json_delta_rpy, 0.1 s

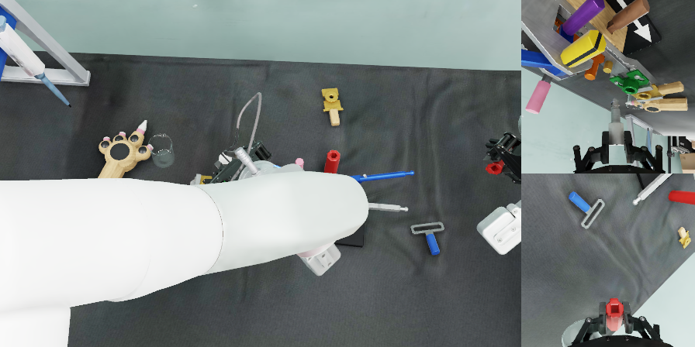R 592 -261 133, 38 27 -89, 50 74 44, 19. L 552 120 157, 57 36 -74, -70 69 -20, 18. Camera 141 45 955, 45 4 -89, 8 -100 0

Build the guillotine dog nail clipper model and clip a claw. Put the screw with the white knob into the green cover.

{"right": {"position": {"x": -1.5, "y": -0.8, "z": -0.8}, "rotation": {"roll": -0.8, "pitch": -0.6, "yaw": 2.4}, "grip": 0.09}, "left": {"position": {"x": -1.6, "y": 0.5, "z": -0.7}, "rotation": {"roll": 1.3, "pitch": 0.5, "yaw": -1.7}, "grip": 0.07}}
